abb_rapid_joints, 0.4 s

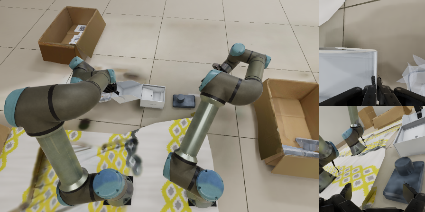R joints 61 -31 47 -34 -73 36, 566 -274 109, -65 69 -31, 74 48 -47, 88. L joints 99 -64 101 -121 -123 13, 567 287 76, -2 -54 -84, 2 84 -54, 2. Camera -126 -11 1005, 54 2 -84, 2 -100 -1
T_ROB_R: MoveAbsJ [61.4,-31.5,46.7,-34.1,-73.1,36.4], vmax, fine, tool0;
T_ROB_R: g_MoveTo 87.6;
T_ROB_L: MoveAbsJ [98.8,-63.9,100.6,-120.5,-122.9,13.2], vmax, fine, tool0;
T_ROB_L: g_MoveTo 2.4;

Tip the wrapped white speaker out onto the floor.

T_ROB_R: g_MoveTo 87.5;
T_ROB_L: MoveAbsJ [98.5,-63.1,101.3,-122.2,-121.9,12.8], vmax, fine, tool0;
T_ROB_L: g_MoveTo 29.9;
